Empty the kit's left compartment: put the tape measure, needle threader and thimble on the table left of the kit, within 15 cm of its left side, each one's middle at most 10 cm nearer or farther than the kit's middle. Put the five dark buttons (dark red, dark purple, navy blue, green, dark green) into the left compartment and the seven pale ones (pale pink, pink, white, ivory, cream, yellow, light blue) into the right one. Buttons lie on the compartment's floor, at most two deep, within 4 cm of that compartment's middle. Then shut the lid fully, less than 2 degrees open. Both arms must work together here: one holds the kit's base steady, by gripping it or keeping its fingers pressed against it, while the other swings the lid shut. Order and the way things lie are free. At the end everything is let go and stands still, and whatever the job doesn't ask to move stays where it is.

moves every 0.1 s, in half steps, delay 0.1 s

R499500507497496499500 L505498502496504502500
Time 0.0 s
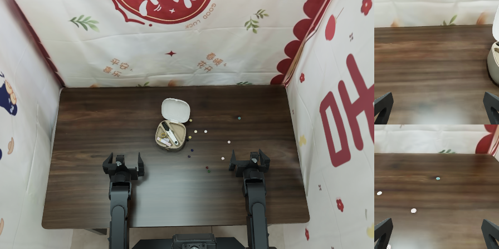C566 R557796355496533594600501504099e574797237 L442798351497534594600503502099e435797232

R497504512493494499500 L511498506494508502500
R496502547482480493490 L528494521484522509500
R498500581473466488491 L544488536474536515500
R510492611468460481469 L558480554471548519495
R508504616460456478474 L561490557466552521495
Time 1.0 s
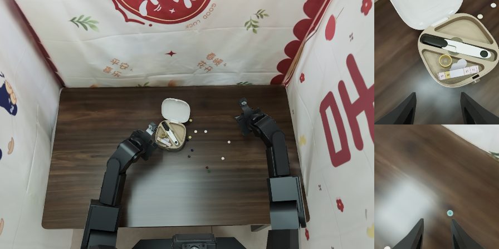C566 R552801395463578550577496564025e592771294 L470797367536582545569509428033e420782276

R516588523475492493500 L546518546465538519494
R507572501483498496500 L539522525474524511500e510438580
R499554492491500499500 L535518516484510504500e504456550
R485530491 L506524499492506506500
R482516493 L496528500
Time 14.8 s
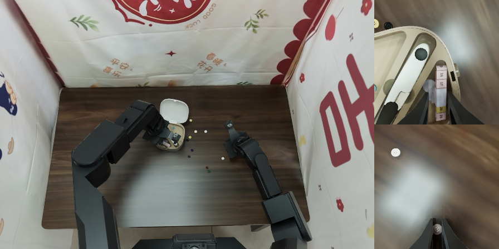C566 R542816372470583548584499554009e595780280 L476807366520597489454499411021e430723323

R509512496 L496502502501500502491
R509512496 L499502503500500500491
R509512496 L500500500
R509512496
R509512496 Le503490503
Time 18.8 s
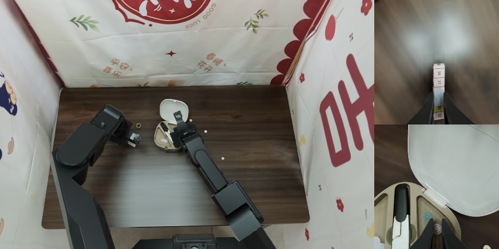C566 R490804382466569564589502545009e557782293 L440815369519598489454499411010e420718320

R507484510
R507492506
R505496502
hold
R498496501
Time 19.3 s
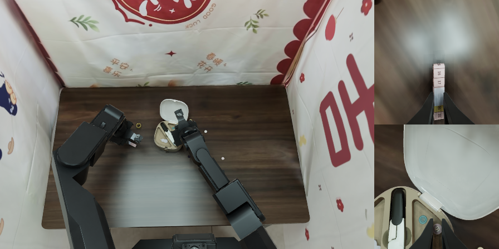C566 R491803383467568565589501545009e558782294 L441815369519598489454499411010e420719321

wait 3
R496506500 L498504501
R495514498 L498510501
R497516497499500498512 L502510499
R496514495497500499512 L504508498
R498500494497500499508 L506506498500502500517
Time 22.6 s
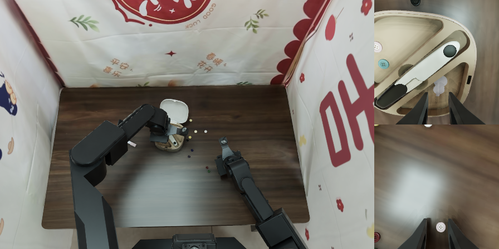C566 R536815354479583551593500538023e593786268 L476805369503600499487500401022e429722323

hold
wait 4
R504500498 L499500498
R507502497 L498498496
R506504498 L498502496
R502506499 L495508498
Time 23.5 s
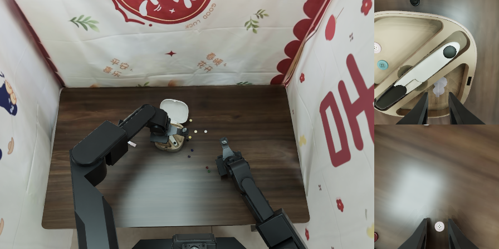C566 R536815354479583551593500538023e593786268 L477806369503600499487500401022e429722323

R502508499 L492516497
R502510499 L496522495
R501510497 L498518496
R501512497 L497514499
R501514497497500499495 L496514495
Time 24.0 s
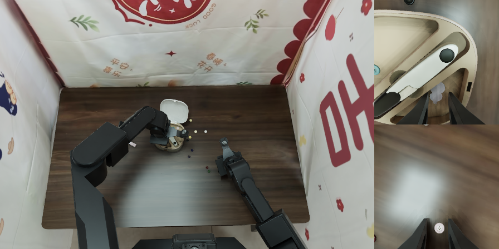C566 R536816354479583552593500538023e593786267 L476808368503600500486500401021e429724323

R502514495497500499495 L494516492
R502514495497500499490 L493518490
R499512494497500497493 L495518487
R499512492495500498492 L493518488
R499510494 L491518489
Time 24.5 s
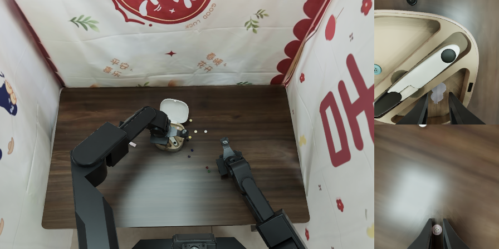C566 R537816355479582553593500537010e593786267 L477808369503600500486501401022e429724323

R499510494 L491518489
R499510494 L491518489
R498510494 L491518489
R498510494 L493518488
R499510494 L493518488
R499510494 L491518489
R498510494 L491518489
R498510494 L491518489
R498510494 L493518488
R499510494 L493518488
R499510494 L493518488
R498510494 L491518489
R498510494 L491518489
R498510494 L493516490
R498510494 L495514493
R498510494 L495514493498498501492
R499510494 L497514493498498501492
R499510494 L497512493498498501490
R498510494 L496512491496498502495
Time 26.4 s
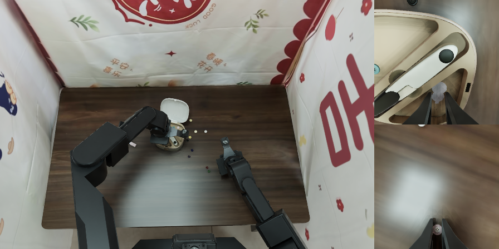C566 R537816355479583552593500537009e593786267 L477808369503600501486501401014e429724323

R498510494 L497512493
R498510494 L497512493
R499510494 L497498497
R499510494 L498484501498498501505
R498488494 L498472505
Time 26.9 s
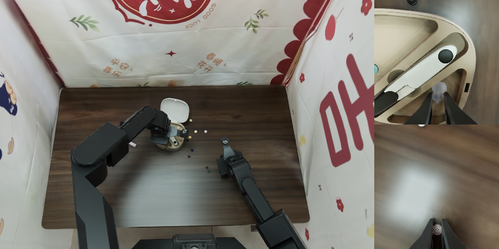C566 R537816355479583552593500537009e593786267 L476808368502600499488500401013e429723323

R498464494 L501460506
R486424504503496501500 L486452513502496499500
R476384521510494502500 L475444517504492498500
R441376549516486506500 L422466531504472500500
R403386569518476507500 L378492539504456500500
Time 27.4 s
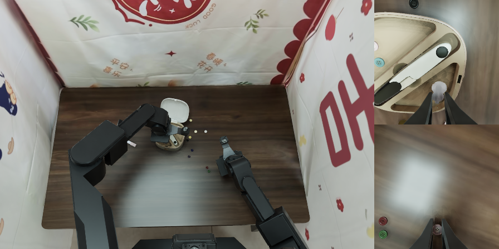C566 R535806354480586546592499540009e591784274 L474803369503600498495498400013e427722322

R376432572512470508500 L354518540503450501500
R356468575508468508500e428464607 L354536540500448500500
R363486576503470503500e425456606 L399548523500462500500e475536482
R371484581505468502500 L437544516500476500500e491536489
R381486572504474505500 L472528510500488496500
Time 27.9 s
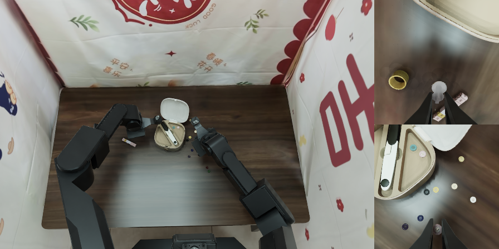C566 R504799371464583542576500564009e578777295 L449813375502600499526499403013e419725319

R397496564503478501500 L479516513502492499500
R433506542503486501500 L500498511
R464510528503494501500 L507494506
R484506513 L506492504
R487500510 L504492505
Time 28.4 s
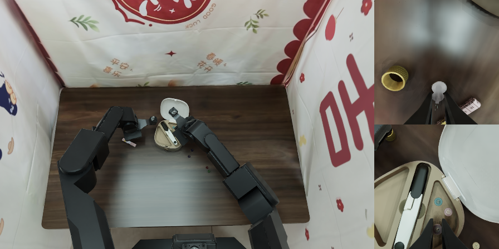C566 R491804379460583538569500572009e567770306 L446816376501600500529499404013e419728318

R482480508506498504500 L504490505
R481476506506498504500 L504490505
R481474506506498504500 L504492505
R481474506506498504500 L502492504
R480474504506498504500 L500494504
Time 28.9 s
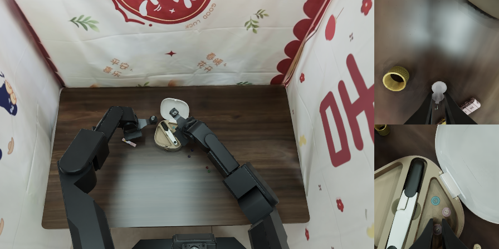C566 R491806379460584538569501572009e566770306 L447816376502600500529499404013e419729318

R480474504506498504500 L498494505
R483476505505498502500 L499496503
R492480506
R496484506
R497492503
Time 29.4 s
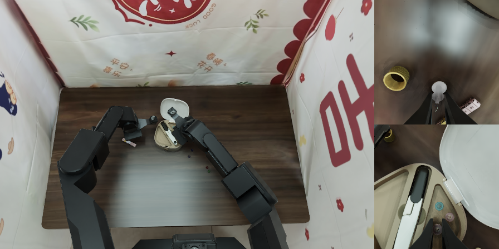C566 R489804379459583539569500573009e565770306 L447816376502600500529499404013e419729318

hold
hold
R494504502 L498504501
R491508504 L498508501
R493508503498500501512 L498510501
R501510502497500499512 L497510499
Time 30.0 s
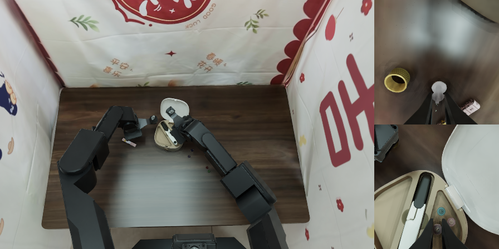C566 R487803380458582540568499573010e565770307 L447816376503600500530499404013e419729318

R508500503497500499508 L500508500499502503514
R507488501 L504508498499502503512
R520476500 L502492499499500503508
R529472496499504503500 L503478497
R576486496500508500500 L502474499
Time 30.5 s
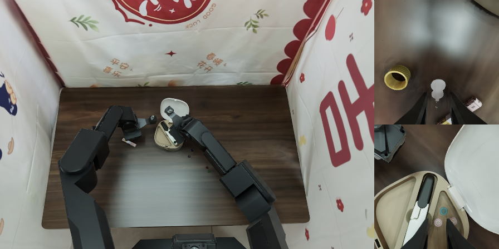C566 R487801379459583538567500574019e566769307 L447816376502600499530498405024e419728318

R632512498497512499500 L499470503
R669542515494516496506 L484462504505500496500
R664564517491516495506 L478458500505502491500
R607564515493512499500 L465462495509504470518
R567566510493510499500 L459468491515508452518
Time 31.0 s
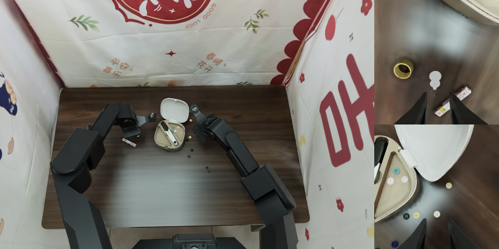C566 R512801382462582542572498570024e580769303 L448808376511599501527498404029e414726316

R539570499493506499500 L434484487515506452526
R525570493493504499500 L436496484512504451518
R524560490492504497500 L460512482504500468510
R522550491494504496500 L466518486499496487500
R518536490 L477512492
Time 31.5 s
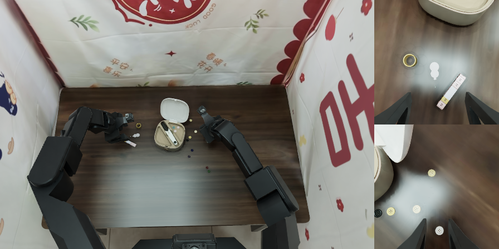C566 R517811384462582543574499567024e582770301 L441803374550586510519501402059e402725309

R517530488495502498500 L481508495
R517526488495502498500 L478510494
R517526488495502498500 L480510493
R517526488495502498500 L480510493
R517526488495502498500 L485510496
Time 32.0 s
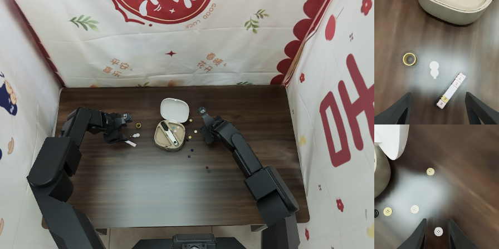C566 R517812384463582543574499567024e582770301 L440803374550586510520500402059e401725309

R510518493 L490508498
R506508498 L497504497
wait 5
R508502499
R514502498
R515506500
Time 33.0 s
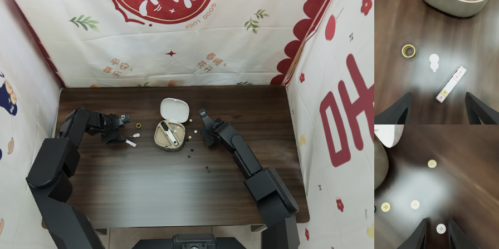C566 R518815383463583541574500567024e583771300 L438805374549586510521500402059e401725308

R513506501
R507508501
R506510499
R506512499
R504512498
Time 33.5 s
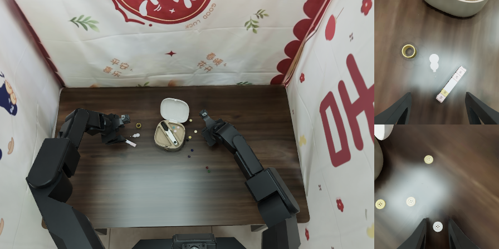C566 R519816383463583541574500567024e583771300 L438805374549586510521500402059e401725308

R504510498497502499494
R504510498497502499494
R502510499497500499489
R504510498497500499493
R504508498497502499492
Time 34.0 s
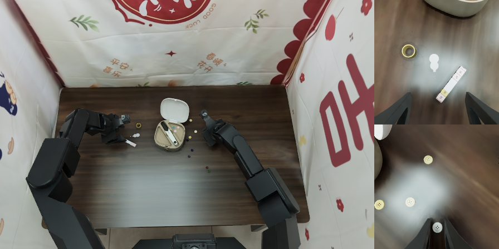C566 R519816383462583542574500567013e583771300 L438805374549586510521500402059e401725308

R501508497
R498506496
R500504496
R503482497
R501460497
R487422501
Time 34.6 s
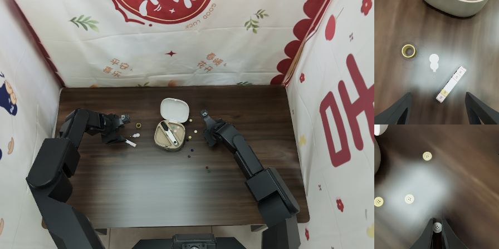C566 R520816381465586538574501567009e583770300 L438805374549586510521500402059e401725308

R477386508508498503500
R434382513512492508500
R398394515513490510500
R372432511511488511500
R350464501511484511500
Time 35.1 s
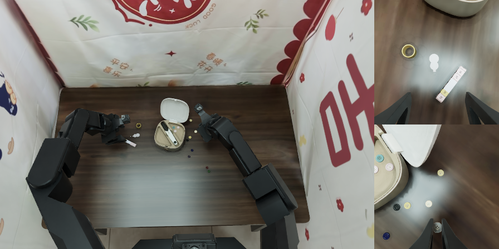C566 R507800381462584539572501569009e579769303 L438805374549586510521500402059e401725308

R401498497506490504500
R453512503
R486508508
R497506508
R499496507
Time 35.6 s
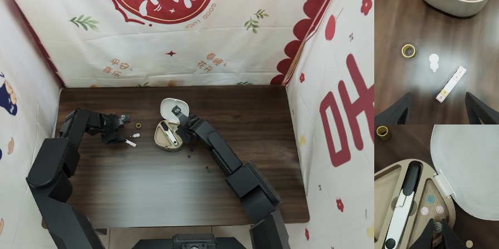C566 R493803380459583538569501572009e568770306 L438805374549586510521500402059e401725308

R497490508
R497486508
R496486506
R496486506
R496484506
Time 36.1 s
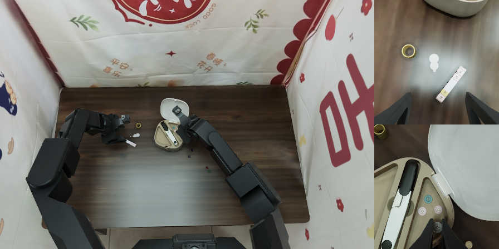C566 R494804380459583538569501572009e568769306 L438805374549586510521500402059e401725308

R497488503
R497490503
R497494503
R499494503
R499494503
R499494503
R499494503
R498496501
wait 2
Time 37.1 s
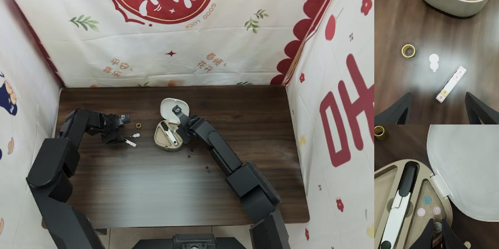C566 R493803381459582539569500572009e568769306 L438805374549586510521500402059e401725308

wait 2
R497504499
R496510500
R495510498500498500512
R497510497498498501512
R497508499498500501508
R500508500
R499508498
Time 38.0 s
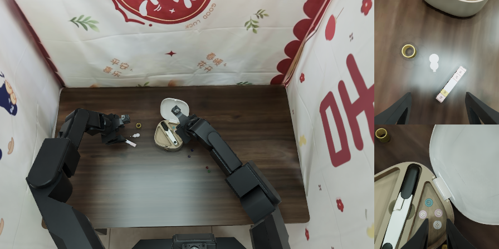C566 R493803381458582540568500573019e568769306 L438805374549586510521500402059e401725308

R499508498
R499494498
R497482499
R511476495500502500500
R523474492
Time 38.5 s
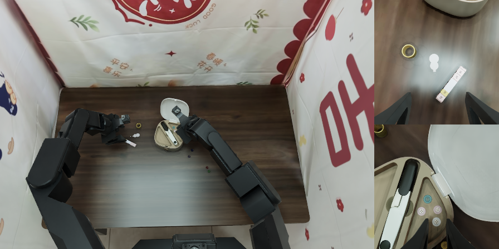C566 R494804380460583538569500573019e569769306 L438805374549586510521500402059e401725308

R561498496501508502506
R605526507497516499506
R609556512495516498500
R575566512495510498500
R532560504495506498500
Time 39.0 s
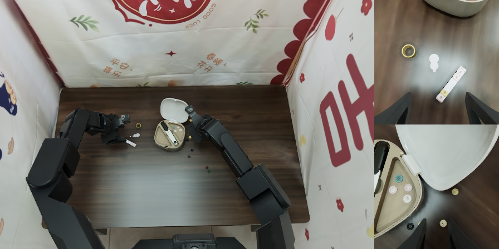C566 R508806383463583542573498568024e577770303 L438805374549586510521500402059e401725308

R517556499496504500500
R509548492
R508542488495502498500
R502528488
R498518490
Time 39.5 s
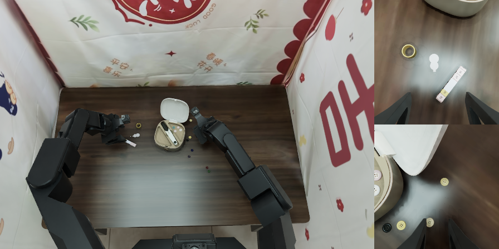C566 R511813384464583542575499566024e577771303 L438805374549586510521500402059e401725308

R496514491
R496512491
R496512491
R496512491
R497508493
hold
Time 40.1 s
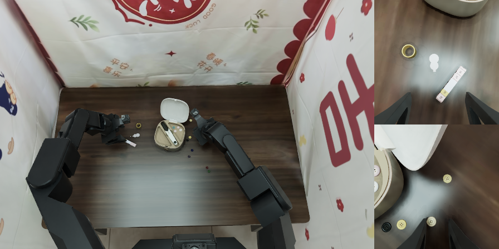C566 R511815383464584541575500567024e577771302 L438805374549586510521500402059e401725308

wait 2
R494498501
R488498498
R488502498
R493508499
R502512499
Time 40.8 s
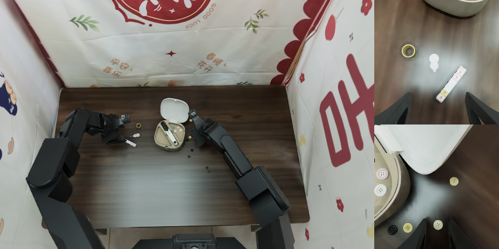C566 R508815383463583541574499567024e576771302 L438805374549586510521500402059e401725308

R504514498
R502512499
R502512499
R502510499497500499494
R504512498497502499494
